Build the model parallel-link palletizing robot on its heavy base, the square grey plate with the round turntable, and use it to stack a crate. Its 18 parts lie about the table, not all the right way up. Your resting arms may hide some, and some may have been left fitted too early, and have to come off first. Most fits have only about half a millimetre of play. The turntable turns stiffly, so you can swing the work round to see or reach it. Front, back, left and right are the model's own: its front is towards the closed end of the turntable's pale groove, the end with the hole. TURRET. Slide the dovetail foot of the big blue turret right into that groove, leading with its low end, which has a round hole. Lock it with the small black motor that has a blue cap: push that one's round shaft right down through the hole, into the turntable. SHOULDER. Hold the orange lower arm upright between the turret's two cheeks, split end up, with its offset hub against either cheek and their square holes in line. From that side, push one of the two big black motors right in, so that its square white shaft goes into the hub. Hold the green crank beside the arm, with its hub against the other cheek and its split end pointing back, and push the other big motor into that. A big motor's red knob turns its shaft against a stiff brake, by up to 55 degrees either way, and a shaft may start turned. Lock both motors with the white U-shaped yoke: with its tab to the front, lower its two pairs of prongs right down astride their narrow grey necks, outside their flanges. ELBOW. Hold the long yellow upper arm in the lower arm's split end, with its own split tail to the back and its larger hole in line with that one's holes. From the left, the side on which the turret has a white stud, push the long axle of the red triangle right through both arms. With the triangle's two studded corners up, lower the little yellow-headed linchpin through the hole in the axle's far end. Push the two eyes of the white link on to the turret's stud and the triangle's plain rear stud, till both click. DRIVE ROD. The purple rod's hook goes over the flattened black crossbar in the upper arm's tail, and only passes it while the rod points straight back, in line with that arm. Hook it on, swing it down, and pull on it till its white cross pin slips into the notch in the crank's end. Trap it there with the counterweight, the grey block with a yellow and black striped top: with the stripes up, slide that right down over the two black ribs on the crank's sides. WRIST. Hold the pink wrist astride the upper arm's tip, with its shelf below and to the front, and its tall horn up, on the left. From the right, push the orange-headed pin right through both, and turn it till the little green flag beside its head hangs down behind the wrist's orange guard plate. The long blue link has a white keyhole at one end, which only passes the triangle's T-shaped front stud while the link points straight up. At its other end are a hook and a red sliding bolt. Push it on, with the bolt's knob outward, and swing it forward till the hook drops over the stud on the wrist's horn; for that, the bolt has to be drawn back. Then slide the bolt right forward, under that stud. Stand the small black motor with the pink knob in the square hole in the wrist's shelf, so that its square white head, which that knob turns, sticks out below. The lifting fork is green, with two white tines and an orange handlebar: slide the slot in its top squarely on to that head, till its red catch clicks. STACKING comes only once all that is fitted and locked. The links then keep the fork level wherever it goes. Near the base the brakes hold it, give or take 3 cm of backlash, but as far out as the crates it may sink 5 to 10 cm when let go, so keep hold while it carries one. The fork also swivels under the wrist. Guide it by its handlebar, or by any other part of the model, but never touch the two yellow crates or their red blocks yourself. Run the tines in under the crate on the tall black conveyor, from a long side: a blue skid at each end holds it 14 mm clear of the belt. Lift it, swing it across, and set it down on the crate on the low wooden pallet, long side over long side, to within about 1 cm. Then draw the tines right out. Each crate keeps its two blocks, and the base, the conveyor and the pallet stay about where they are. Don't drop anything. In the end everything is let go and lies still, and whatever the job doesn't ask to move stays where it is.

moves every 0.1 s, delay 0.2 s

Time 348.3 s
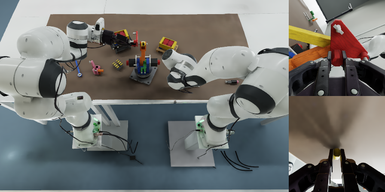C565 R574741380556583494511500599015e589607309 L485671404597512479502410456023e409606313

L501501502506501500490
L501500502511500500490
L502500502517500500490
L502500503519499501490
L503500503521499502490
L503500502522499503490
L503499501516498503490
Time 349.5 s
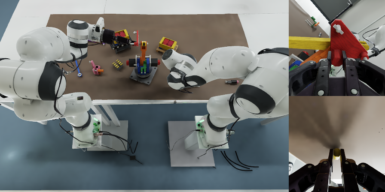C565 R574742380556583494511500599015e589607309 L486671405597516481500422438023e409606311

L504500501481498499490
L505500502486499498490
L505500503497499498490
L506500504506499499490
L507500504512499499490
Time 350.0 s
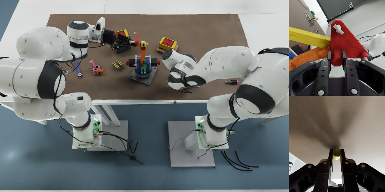C565 R574742380556583494511500599015e589607309 L486671404597514479502411454023e408606312

L507500504517499500490
L506500504520499500490
L505500504521499501490
L504500503522498501490
L504500502522498502490
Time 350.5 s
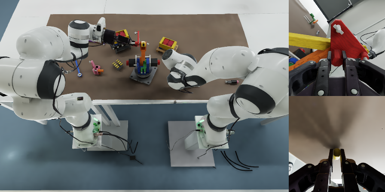C565 R574742380556583494511500599015e589607309 L487671404597515479500418443023e408606312

L504500501522497502490
L504500501522497502490
L503500500510497502490
L503500499497496501490
L503500500494496501490
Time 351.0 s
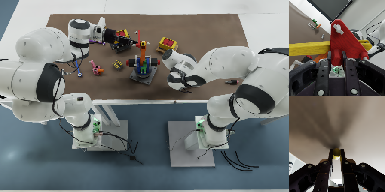C565 R574742380556583494511500599015e589607309 L488671405596519482499433426023e408606310

L503499500495496500490
L502499500498497500490
L502500501499497500490
L502500501499497500490
L502500501499497500490
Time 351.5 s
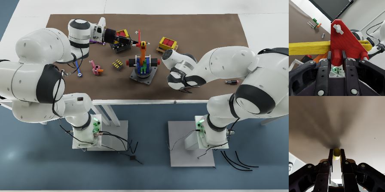C565 R574742380556583494511500599015e589607309 L488671405596519482500431428023e408606309

L502500501499497500490
L502500501
L502500500
hold
hold
hold
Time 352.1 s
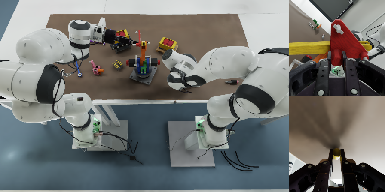C565 R574742380556583494511500599015e589607309 L488671405597518483501429429023e409606309

hold
hold
hold
hold
hold
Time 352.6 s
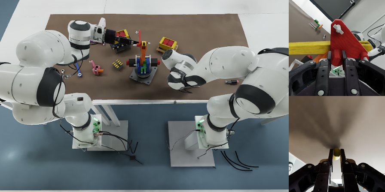C565 R574742380556583494512500599015e590607309 L488671405597520484503430429023e409607307

R500485499
R500470499
R490451503499500507490
R478433509500499513490
R466422515502498520490
R472434512504497516490
R469437510504496518490
R464440509503496520490
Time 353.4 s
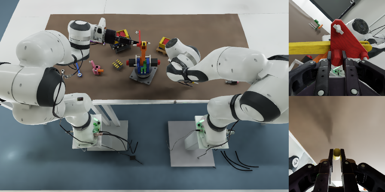C565 R569730382545589489513506599015e593607302 L488671405597520484503430429023e409607307

R457437511501497524490
R452431513501497527490
R450429513501497528490
R449429512502496528490
R449429510502496528490
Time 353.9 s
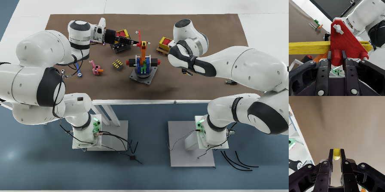C565 R555712388519598491511507599015e599609293 L488671405597520484503430429023e409607307

R449429508502495527490
R449428508502495528490
R449428507503495528490
R449427508503495528490
R448428508504495528490e516499502
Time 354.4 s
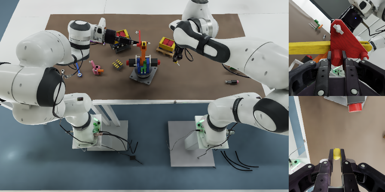C565 R538692395484598493507509599015e604609294 L488671405597520484503430429023e409607307

R447428510505495529490e515499506
R445429511505495529490
R445429512504495529490
R446432512504495528490
R446433513505495527490
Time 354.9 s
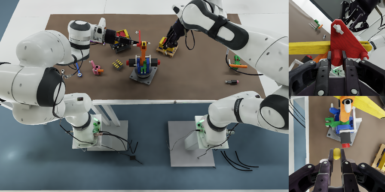C565 R521671400451587496503507600015e608608296 L488671405597520484503430429023e409607307

R452445511505495521490
R459455508504495515490
R466464504504496511490
R473469501503496508490
R480477498503496506490
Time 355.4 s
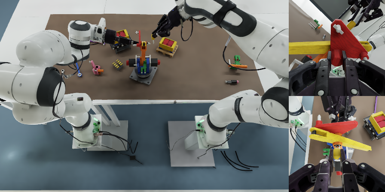C565 R507656406431573497501505600015e609607301 L488671405597519484502430429023e409606307

R485482496503496505490
R487486495504496505490
R488487494504496505490
R489489493504496504490
R490491492504496504490
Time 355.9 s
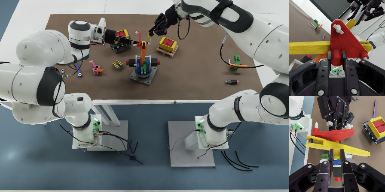C565 R503656407429571497501505600015e608606304 L488671405597519484502430429023e409606307

R490490492504496504490
R490488491503496504490
R490486490503497504490
R490484490503497504490
R490483490503497504490
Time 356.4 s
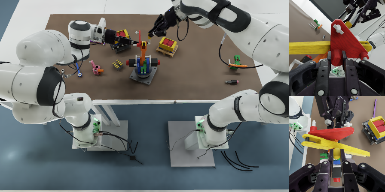C565 R503659408429571497501505600015e608606305 L488671405597519484502430429023e409606307

R490483489503496504490
R490482489503496504490
R491483489503497503490
R493485490502498502490
R497489492
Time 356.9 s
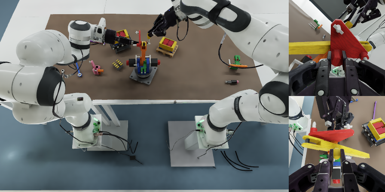C565 R502658408428569497499504600015e608606305 L489671405597519484502430429023e409606307

R502493495
R504496498
R504499500
R504502502
R504503502
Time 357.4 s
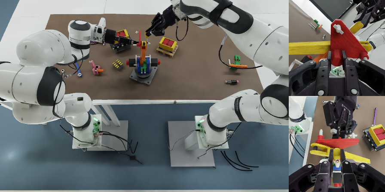C565 R499654405427568497497501600015e608606303 L489671405597519484502430429023e409606307

R504504503
R504503503
R503503502
R502502501
hold
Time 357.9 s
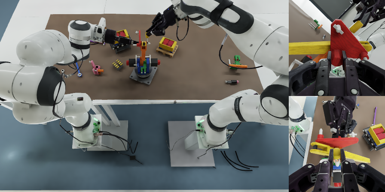C565 R500654405427568497498502600015e608606303 L489671405597519484502430429023e409606307

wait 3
R500503500
R501506500
R501507500
R501507500
R501506500
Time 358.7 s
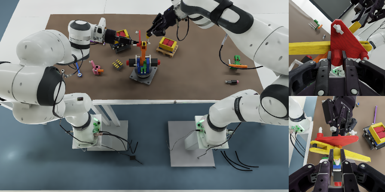C565 R501655405427568497498503600015e608606303 L489671405597519484502430429023e409606307

R500505501
R500503501
hold
hold
hold
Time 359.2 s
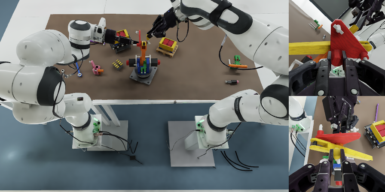C565 R501657405428569496498504600015e608606303 L488671405597519484502430429023e409606307

hold
hold
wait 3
R499499501
R499498502
R499499502
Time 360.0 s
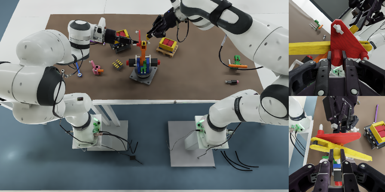C565 R501657405427568496498503600015e608606303 L488671405597519485503430429023e409606307

R499500502 L501500498
hold
L501500498
hold
L501500498
L501500498
L501500498
L501500498
L501500498
R499500503501499500490 L501500498
R499500504 L501500498
R499500504 L501500498
R499500504 L501500498
R499500504 L501500498
R499500504 L501500498
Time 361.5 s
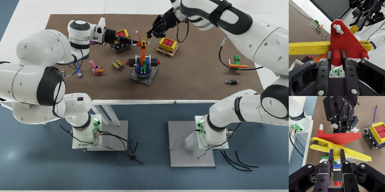C565 R501657405427568497497502600015e608606303 L488671405597519484503430429023e409606307

R499500504 L501500498
R499500504 L501500498
R499500504 L501500498
R499500504 L501500498
R499498505 L501500498
R499497506
R499498506
R499499506
R499499506
R499499506
R499499506
R499499506
R499499506
R499499506
R499499506
R499499506
R499498507
R499497507
R499498507
R499499507
R499499507
R499499507
R499499507
R499499507
R499499507
R499499507
R499499507
R499499507
R499501507
R499502506
R499504505
R498506504
R498509504
R498512504
R499514505
R499516505
R500517506
R501518507
R500517507
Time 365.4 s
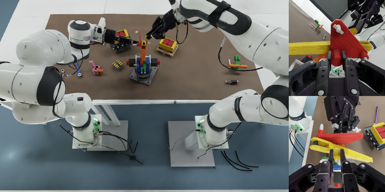C565 R500659404427568496496501600015e608606303 L488671405597519484503430429023e409606307

R499514508
R499509508
R499507508
R499507508
R499507508
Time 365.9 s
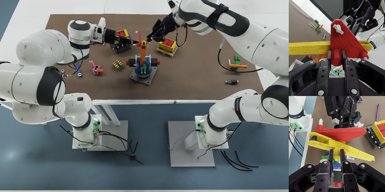C565 R501662404427568497496501600015e609606303 L488671405597519484503430429023e409606307

R499507508
R499507508
R499507508
R499507508
R499504505
R499500503
R500496502
R500492501500500498490
R500487501
R500483501
R500479502
R501476502
R502478505
R503481507
R503485508
R503488509
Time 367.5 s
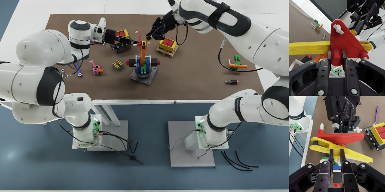C565 R500659404427568497496500600015e609607302 L488671405597519484502430429023e409606307

R503490508
R503492507
R503493507
R503493507
R502495506
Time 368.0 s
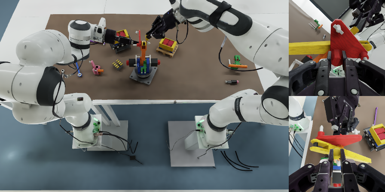C565 R500657405426568497496500600015e609607302 L488671405597519484502430429023e409606307

R500500502 L499500502
R497503499 L499500504
R496505497 L499500504
R497503497 L499500504
R498501497 L499500504
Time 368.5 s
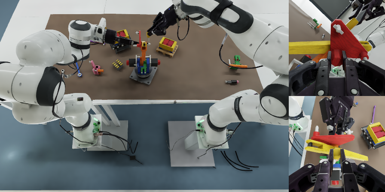C565 R501655407428569498497501600015e608606303 L489671404597519483501430429023e409606307

R499499497 L499500504
R499499497 L499500504
R499499497 L499500504
R499499497 L499500504
R500499498 L499500503
L499500503
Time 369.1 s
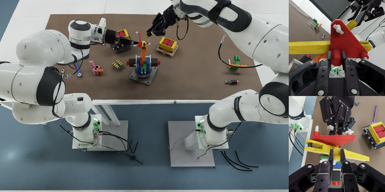C565 R501656407428569496496502600015e607606304 L489671404597519483501430429023e409606307

L499500503
L499500503
L500500502
hold
hold
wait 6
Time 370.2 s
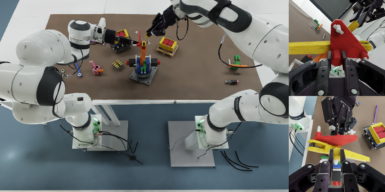C565 R500655406428569496496502600015e608606304 L488671405597519484502430429023e409606307

R501502500
R501502499
R501503499
R501503498
R501503498
R500503497
R500502497
R500502497
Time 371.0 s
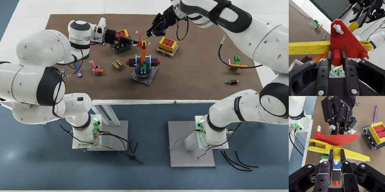C565 R501656406428569496497502600015e608606304 L488671405597519484502430429023e409606307

R500501497
R499501497
R499501498
R499501498
R499501498
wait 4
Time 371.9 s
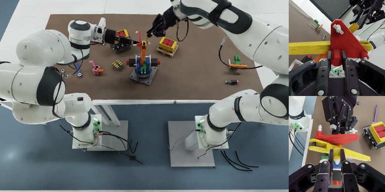C565 R501656406428570497497501600015e608606303 L489671405597519484502430429023e409606307

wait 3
R500501501
hold
R500502501
R500502501
R500503501
R500503502
R500503502
R500504502
R500504502
R500505502
R500505501
R500506501
R500506501
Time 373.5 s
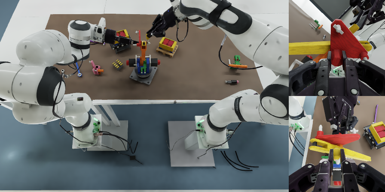C565 R501656405428569497497501600015e608606303 L488671405597519484502430429023e409606307

R500507501
R500507501
R500500500
hold
hold
hold
R500499501
R500498501
R500498502
R500498503
R500498504
R500499504
R500499504
R500500504
R500500504
R500501504
R500502504
R500502504
R500503504
R500504504
R500504504
R500505504
R500506504
R500506504
R500507504
R500508504
R500508504
R500508504
R500508504
R500508504
R500508504
R500508504
R500508504
R500508504
R500503502
R500498500
R500496500
R500495500
R500495501
R501495503
R500496504
R500496505
R500497505
R500498505
R500498505
R500498505
R500498505
R500498505
R500498505
R500498505
R500498505
R500498504
R499499502
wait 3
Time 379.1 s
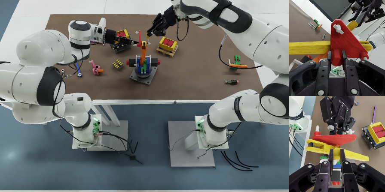C565 R501656407428569497497501600015e608606304 L489671405597519484502430429023e409606307

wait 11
R501500498
R501500497
R501500496
R501500496
R501501495
R501501495
R501500495
R501500496
R501500496
R501500496
R501500496
R501501496
R501501497
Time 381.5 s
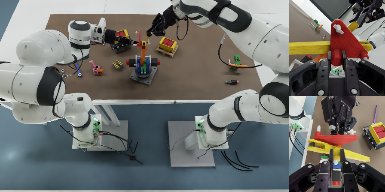C565 R500656406428569496496501600015e608606304 L488671405597519484502430429023e409606307

R501501498
hold
hold
R499500502
R499500502
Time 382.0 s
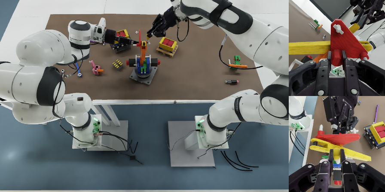C565 R501656405428569496496502600015e608606303 L488671405597519484502430429023e409606307

R499500502
R499500502
R499500502
R499500502
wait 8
R498500501
R498500501
R497500501
R497500501
R497500501
R497500501
R497500501
R497500501
R498500502
R498500502
R499499502
R499499501
hold
hold
hold
hold
hold
hold
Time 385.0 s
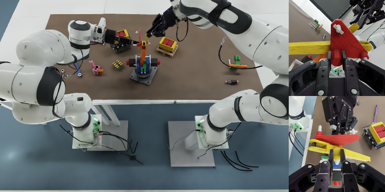C565 R500656406428570497497501600015e608606304 L488671405597519484502430429023e409606307

hold
hold
hold
R500499500
hold
R500498500
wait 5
R500500500
R500501500
hold
R500502499
R500502499
R500503499
R500503499
R501503499
R501503499
R501503499
R501503499
R501503499
R501503499
R501503499
R501502499
R501502499
hold
hold
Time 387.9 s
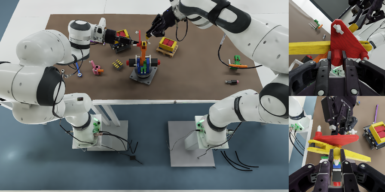C565 R500657406428569496497502600015e608606304 L489671405597519484502430429023e409606307

hold
R502501499500501503490
R503502499500502505490
R503502500500502504490
R503501499501502503490
R502499498
R502498498
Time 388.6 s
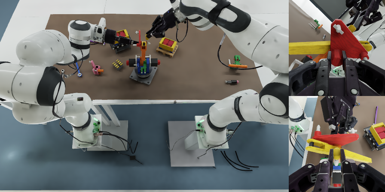C565 R500658406426567496497503600015e608606304 L488671405597519484502430429023e409606307

R502497497
R502497497
R502498497
R502498498
R502498498
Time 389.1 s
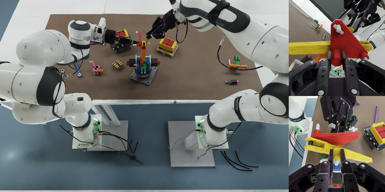C565 R500660406426567496497503600015e608606304 L488671405597519484502430429023e409606307

R502499498
R502500498
R502501498
R502502498
R502504498
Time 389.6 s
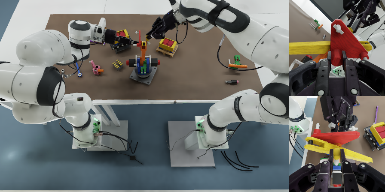C565 R500660406425566496497503600015e608606304 L488671405597519484502430429023e409606307

R500500500500500500490
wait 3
R501501500
R501502500
R502503499
R503504498
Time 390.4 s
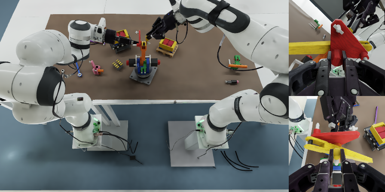C565 R500660406425566496497503600015e608606304 L488671405597519484502430429023e409606307

R502505498
R502505498
R501506498
R501507499
R501508499
R502509500
R502510499
R503511499
R502512498
R501513498
R501513498
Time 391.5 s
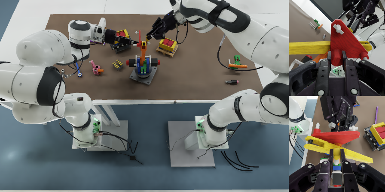C565 R500660406425566496497503600015e608606304 L488671405597519484502430429023e409606307

R501514499
R501514499
R501514499
R501513499
R501513499
R501513499
R501513499
R501513499
R501513499
R501512498
R502511498
R503511497
R504511497
R504511496
R504512495
R505512496
R506512496
R506512495
R506512495
R505512495
R505512496
R505511496
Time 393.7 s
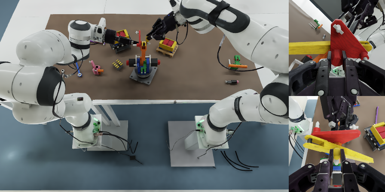C565 R500662406424565496497503600015e608606304 L488671405597519484502430429023e409606307

R505510496
R505510496
R505509497
R505509497
R505507497
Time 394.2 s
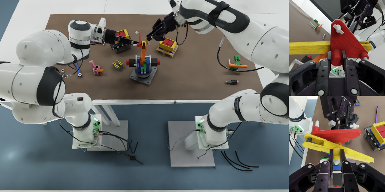C565 R500662406424565496497503600015e608606304 L489671405597519484502430429023e409606307

R504507497
R504507497
R504507497501495499490
R503507497501490499490
R503507498500487499490
R501507500499485499490 L499500502
R500500500500500500490 L500500500500500500490
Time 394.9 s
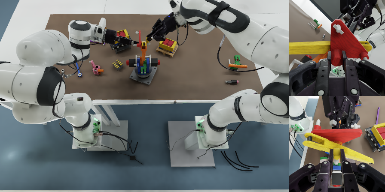C565 R501663405424565494493501600015e608606305 L489671404597519483502430429023e409606307

R500500500500500500490
hold
hold
hold
L500500499500500500528
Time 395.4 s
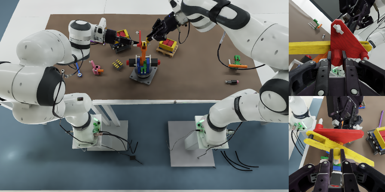C565 R501663405424564491488500599015e608606306 L489671404597519483502430429023e409606307

L500500499500500500528
L500500499500500500528
L500500499500500500520
R502500499 L500500500500500500507
R502500499
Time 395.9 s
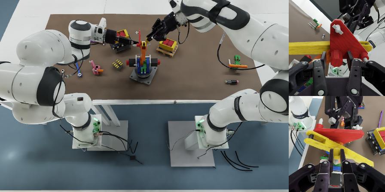C565 R500663405424564491488499599015e608606306 L489671404597519483502430429047e409606307

R502500499
hold
hold
hold
hold
